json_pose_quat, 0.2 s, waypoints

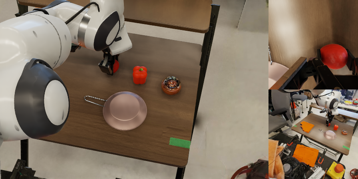R 743 8 17, -1 1 -100, 100 -9 -1, 46. Camera 98 -214 987, 51 12 -85, 22 -97 0
{"arm": {"position": [0.743, 0.008, 0.017], "rotation": [0.007, -0.739, -0.674, 0.002], "gripper": 0.046}}

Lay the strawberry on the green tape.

{"arm": {"position": [0.743, 0.007, 0.025], "rotation": [0.004, -0.744, -0.668, 0.000], "gripper": 0.006}}
